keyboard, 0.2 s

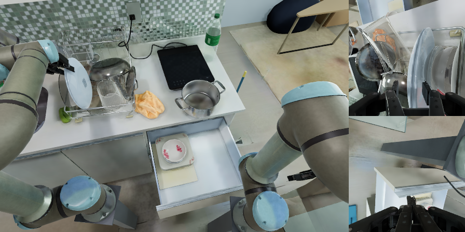R 550 906 258, -53 85 3, -81 -50 -32, 0. L -468 653 663, 47 83 29, -86 50 -5, 45. Camera 949, 2 84 55, 100 -2 0

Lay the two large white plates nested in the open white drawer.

L> d3 f6 w1 x10
